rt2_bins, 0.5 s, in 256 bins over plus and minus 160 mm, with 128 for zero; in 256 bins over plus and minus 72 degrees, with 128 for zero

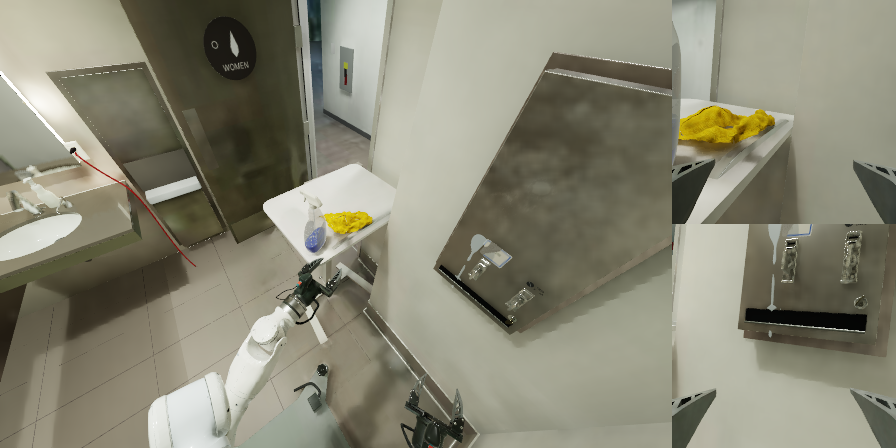R 527 -64 -30, 87 45 20, 44 -89 11, 85. L 461 407 62, 95 29 5, 29 -95 11, 85. Camera 204 11 780, 40 57 -72, 82 -57 1

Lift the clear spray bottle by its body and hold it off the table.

0 128 128 128 128 128 128 0 84 164 146 139 126 139 0
